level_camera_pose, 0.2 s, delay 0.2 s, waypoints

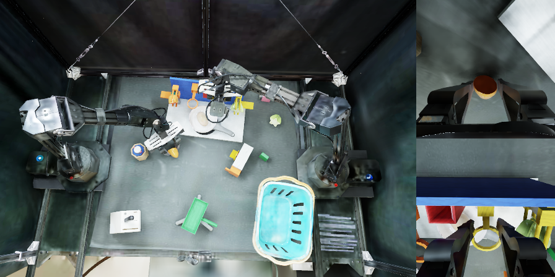R 46 905 441, -1 100 0, 99 1 -12, 29. L -139 1022 272, 16 96 -22, 81 -1 59, 35. Camera 1043, 1 95 30, 100 -1 0
R512726360499600500599501488029 L465755318516596478581499559035

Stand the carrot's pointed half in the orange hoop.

R512724360499600500599501488036 L464754316514596476582503558000
